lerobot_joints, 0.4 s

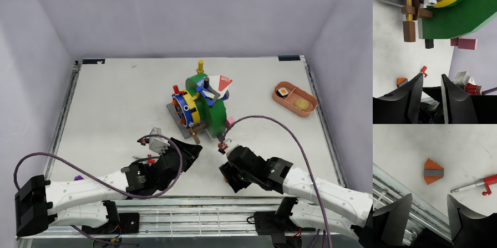R joints 54 55 36 -40 8 14, 137 -139 78, 40 31 -86, 62 -78 1, 52. L joints -70 65 41 -8 -39 -92, 197 5 188, 82 -39 -41, 20 -47 86, 27. Camera -165 18 971, 51 2 -86, -1 -100 -2
{"right_j1.pos": 53.7, "right_j2.pos": 55.2, "right_j3.pos": 35.5, "right_j4.pos": -40.0, "right_j5.pos": 7.9, "right_j6.pos": 13.5, "right_grip.pos": 63, "left_j1.pos": -70.2, "left_j2.pos": 64.7, "left_j3.pos": 40.6, "left_j4.pos": -7.8, "left_j5.pos": -39.3, "left_j6.pos": -92.0, "left_grip.pos": 33}

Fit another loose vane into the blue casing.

{"right_j1.pos": 52.6, "right_j2.pos": 57.2, "right_j3.pos": 32.3, "right_j4.pos": -35.2, "right_j5.pos": 7.5, "right_j6.pos": 13.4, "right_grip.pos": 64, "left_j1.pos": -70.4, "left_j2.pos": 65.4, "left_j3.pos": 41.6, "left_j4.pos": -8.5, "left_j5.pos": -40.6, "left_j6.pos": -92.7, "left_grip.pos": 34}
